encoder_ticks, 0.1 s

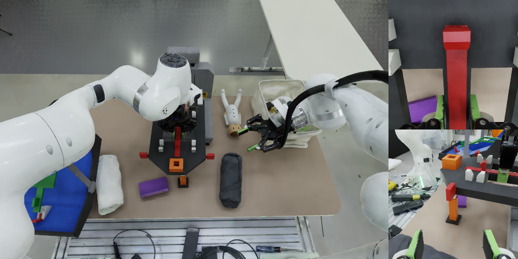R joints 11 2 -16 -128 63 81 -135, 412 -205 196, -33 92 -23, 94 34 0, 67. L joints -23 7 -17 -105 2 112 -39, 457 32 171, 0 0 -100, -3 -100 0, 27. Camera 0 2 897, 55 -3 -83, -2 -100 3
2172,2075,1865,587,2763,2973,506,67,1787,2123,1860,851,2069,3317,1601,27

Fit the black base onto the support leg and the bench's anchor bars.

2172,2075,1865,587,2763,2973,506,67,1784,2141,1859,869,2075,3313,1595,0
